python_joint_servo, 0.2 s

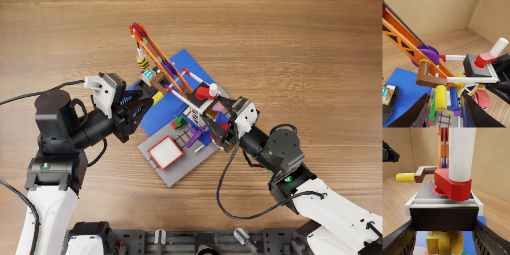R joints 31 71 18 50 -16 -1, 290 -21 221, 69 73 -6, 73 -69 0, 54. L joints 0 56 39 -10 47 3, 295 128 270, 61 -73 -29, -68 -68 28, 27. Camera 29 21 890, 31 1 -95, -1 -100 -1
right.servo_j([0.537, 1.242, 0.308, 0.871, -0.278, -0.016])
right.gripper.move(0.054)
left.servo_j([0.003, 0.979, 0.689, -0.178, 0.826, 0.059])
left.gripper.move(0.027)

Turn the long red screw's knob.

right.gripper.move(0.049)
left.servo_j([-0.156, 1.037, 0.862, -0.280, 0.659, 0.164])
